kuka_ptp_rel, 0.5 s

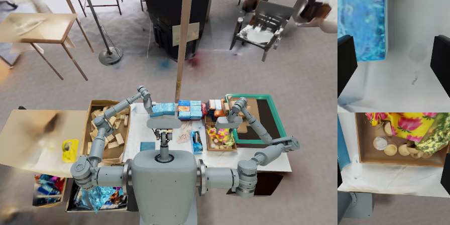R joints -1 37 59 -118 75 119 46, 377 -405 240, -3 0 -100, 4 -100 0, 88. L joints -28 84 -15 -61 -72 85 27, 603 141 149, 2 -14 -99, -98 -17 1, 65. Camera -155 -38 1474, 49 2 -87, 1 -100 -2

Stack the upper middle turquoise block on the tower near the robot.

R: GRIP(86.8)
L: PTP_REL {A1 -0.28, A2 0.86, A3 -0.60, A4 5.79, A5 -1.34, A6 -2.18, A7 4.27}
L: GRIP(87.8)
